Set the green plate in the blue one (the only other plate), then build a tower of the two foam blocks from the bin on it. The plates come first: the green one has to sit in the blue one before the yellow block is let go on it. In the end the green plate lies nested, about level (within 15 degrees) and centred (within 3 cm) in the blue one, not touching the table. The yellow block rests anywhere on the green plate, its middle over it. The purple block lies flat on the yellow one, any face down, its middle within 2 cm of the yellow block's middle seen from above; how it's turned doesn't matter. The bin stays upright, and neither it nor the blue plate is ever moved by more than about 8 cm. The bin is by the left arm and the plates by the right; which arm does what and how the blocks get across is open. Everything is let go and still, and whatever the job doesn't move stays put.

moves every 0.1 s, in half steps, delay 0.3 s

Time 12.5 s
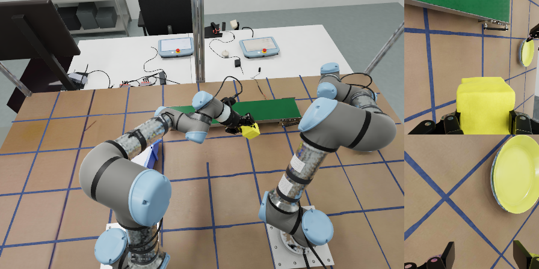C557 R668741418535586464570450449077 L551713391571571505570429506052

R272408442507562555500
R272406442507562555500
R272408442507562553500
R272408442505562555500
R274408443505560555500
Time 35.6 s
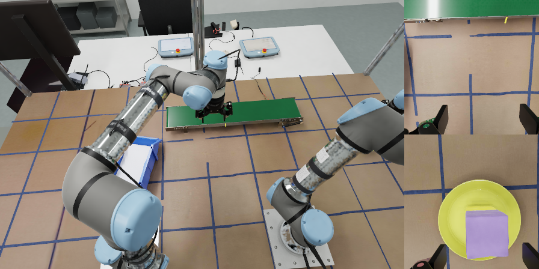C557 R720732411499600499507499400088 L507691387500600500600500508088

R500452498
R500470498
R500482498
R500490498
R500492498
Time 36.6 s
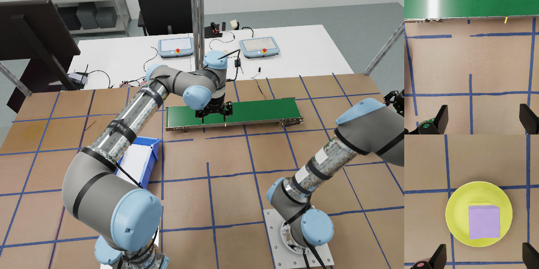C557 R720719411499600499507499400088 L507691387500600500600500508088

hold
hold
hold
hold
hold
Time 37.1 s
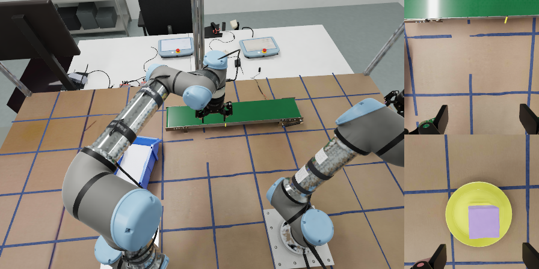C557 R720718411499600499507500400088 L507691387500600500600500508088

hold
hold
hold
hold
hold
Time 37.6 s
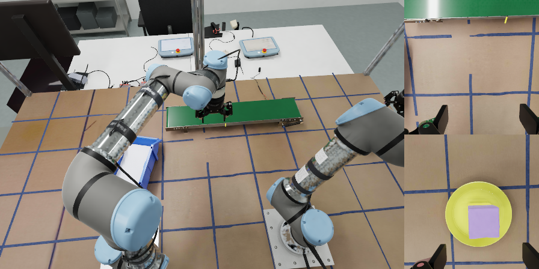C557 R720718411499600499507499400088 L507691387500600500600500508088

hold
hold
hold
hold
hold
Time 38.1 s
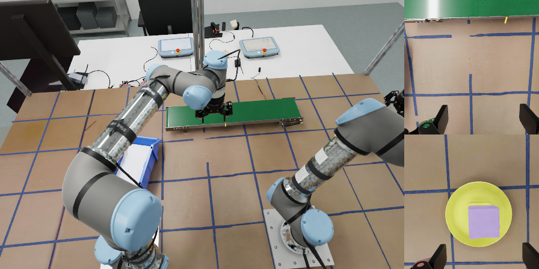C557 R720718411499600499507500400088 L507691387500600500600500508088

done
